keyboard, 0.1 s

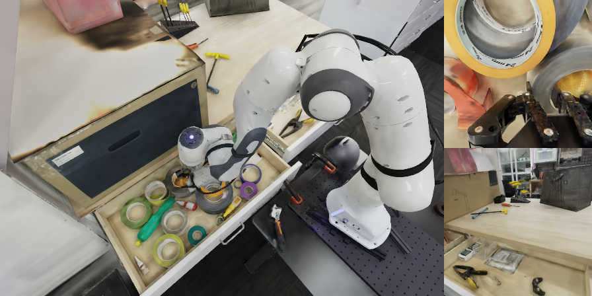R -121 897 446, -10 98 15, -86 -1 -50, 31. Camera 800, 0 84 54, 100 0 0

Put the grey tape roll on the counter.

> r9 s1 x31
